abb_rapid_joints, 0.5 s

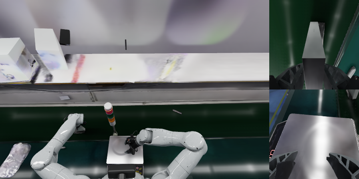R joints -148 43 132 -126 75 14 21, 286 2 158, -5 64 -76, 100 7 0, 58. L joints 1 -25 7 -83 18 30 -77, 483 469 134, 18 37 -91, -96 -12 -24, 22. Camera -56 -52 1235, 67 -2 -74, -2 -100 1
T_ROB_R: MoveAbsJ [-148.1,43.3,131.7,-126.4,75.3,13.5,21.1], vmax, fine, tool0;
T_ROB_R: g_MoveTo 57.5;
T_ROB_L: MoveAbsJ [1.1,-25.3,6.6,-82.9,18.1,30.4,-77.1], vmax, fine, tool0;
T_ROB_L: g_MoveTo 21.9;

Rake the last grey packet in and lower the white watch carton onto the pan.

T_ROB_R: g_MoveTo 56.6;
T_ROB_L: MoveAbsJ [-1.1,-19.3,9.5,-91.6,18.2,31.8,-76.7], vmax, fine, tool0;
T_ROB_L: g_MoveTo 0.0;
